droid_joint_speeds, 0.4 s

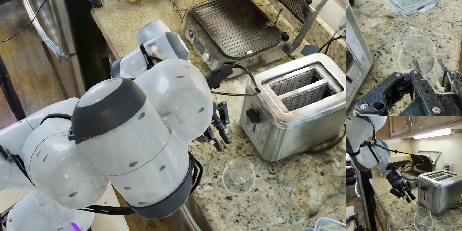R joints -77 53 97 -153 -96 78 -33, 412 -53 137, 25 -74 -62, -95 -33 0, 28. Camera 47 -547 1052, 25 55 -80, 91 -42 0

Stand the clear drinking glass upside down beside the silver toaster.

[-0.03, 0.03, 0.01, -0.01, -0.01, 0.01, -0.01, 0.63]
